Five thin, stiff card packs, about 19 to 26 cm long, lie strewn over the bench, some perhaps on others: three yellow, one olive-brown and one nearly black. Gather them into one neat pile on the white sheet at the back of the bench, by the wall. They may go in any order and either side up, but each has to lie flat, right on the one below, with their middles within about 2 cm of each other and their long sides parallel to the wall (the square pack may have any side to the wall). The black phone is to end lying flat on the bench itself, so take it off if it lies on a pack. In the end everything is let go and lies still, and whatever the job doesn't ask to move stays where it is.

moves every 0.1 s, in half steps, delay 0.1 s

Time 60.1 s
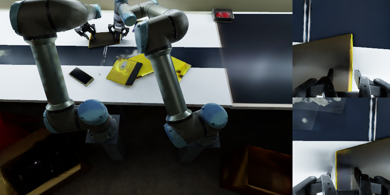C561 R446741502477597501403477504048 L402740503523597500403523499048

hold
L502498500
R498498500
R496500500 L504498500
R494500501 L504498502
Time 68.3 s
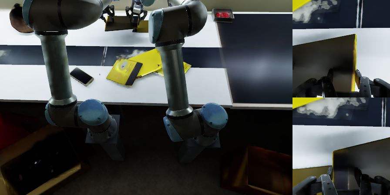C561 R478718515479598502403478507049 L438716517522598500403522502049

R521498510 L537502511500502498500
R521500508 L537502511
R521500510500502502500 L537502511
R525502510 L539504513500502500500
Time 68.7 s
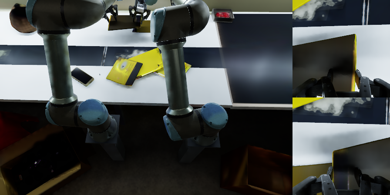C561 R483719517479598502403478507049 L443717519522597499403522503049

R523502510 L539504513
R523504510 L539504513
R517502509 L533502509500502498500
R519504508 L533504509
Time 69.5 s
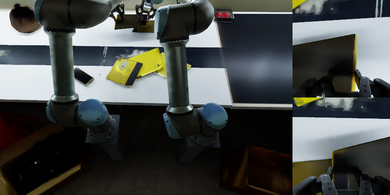C561 R492720520478598502403478509049 L453719523522597499403522504049

R519510506 L535504509
R517512509 L533506509500502500500
R519512508 L535506511
R523514510 L539508511
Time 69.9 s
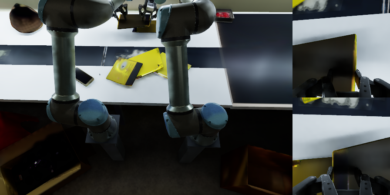C561 R498721522478598502403478510049 L458720525522598499403522505049

R523512510500502502500 L539508511
R523514510 L537510511500502498500
R517514507 L533506511
R517514507 L533506509
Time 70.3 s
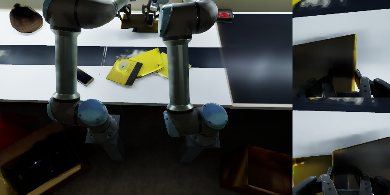C561 R502722524478598503403478511049 L463722527522598498403522505049

R519516508 L535508509
R521518510 L537510511500502500500
R521516510 L539510513
R521514510 L537510513
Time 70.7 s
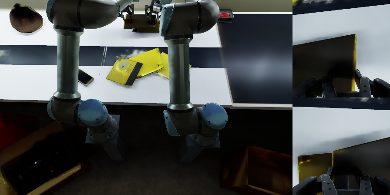C561 R507725525478598502403478511049 L467724529522598498403522506049

R517514509 L533510509
R517516509500502502500 L533510509
R517516509 L535510509500502498500
R521518510 L537512511
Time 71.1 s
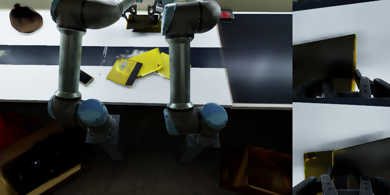C561 R511726527478598503403478511049 L472726531522598498403522506049

R521520508 L537512509
R521520510 L537514509
R517516509 L533510507
R515520509 L531512509
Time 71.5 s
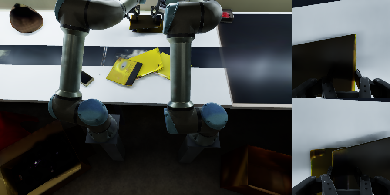C561 R516729529478598503403478512049 L477729532522598498403522507049

R517520509 L533512509
R519522508 L535516511
R517520509 L533514507
R513522507 L531516507
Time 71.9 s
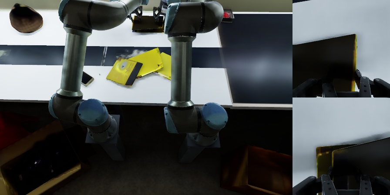C561 R520732530478598503403478512049 L481731534522598498403522507049

R513522509 L529516508
R511522507 L527516508
R508524505 L525516506
R504520504 L520514502
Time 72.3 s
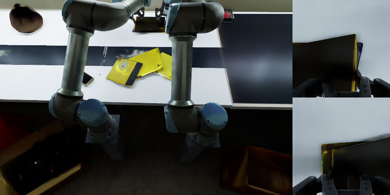C561 R523735532478598503403478512049 L484735535522598498403522507049

R500518502 L516512503
R496516500 L514508501
R496514500 L512508499
R496512498 L512502499
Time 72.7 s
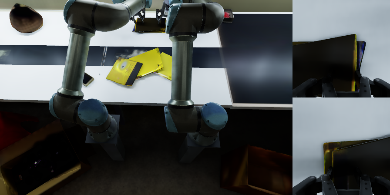C561 R525737532478598503403478512049 L485737536522598498403522507049

R494510499 L510502499
R498508498 L506502499
R504506498 L500502500
R506504497 L498498500
